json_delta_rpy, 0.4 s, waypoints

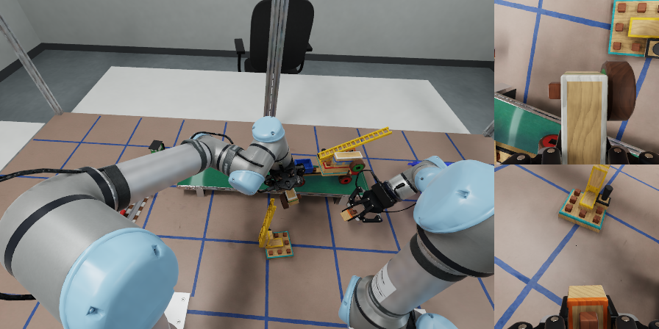R 389 -281 111, -14 69 -71, 86 44 25, 32. L 430 -57 204, 16 -29 -94, -22 92 -32, 32. Camera -110 57 897, 67 3 -74, 6 -100 1

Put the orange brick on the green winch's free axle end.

{"right": {"position": {"x": 8.0, "y": 129.3, "z": 89.0}, "rotation": {"roll": 20.4, "pitch": 16.5, "yaw": -2.7}, "grip": 0.00}, "left": {"position": {"x": 0.4, "y": -0.2, "z": 0.5}, "rotation": {"roll": -0.1, "pitch": -0.1, "yaw": 0.0}, "grip": 0.00}}
